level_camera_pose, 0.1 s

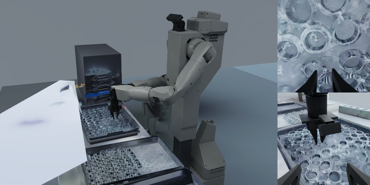R -145 771 1933, -27 15 -95, -96 1 27, 62. L -177 846 1754, 1 100 0, 100 -1 8, 20. Base. Camera 918, 0 34 94, 100 0 0
R464693733473515405404501527062 L456711688501600500600499508020 B500500500

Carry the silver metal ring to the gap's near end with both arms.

R464693733473515405404501527063 L455709688501600500600499508020
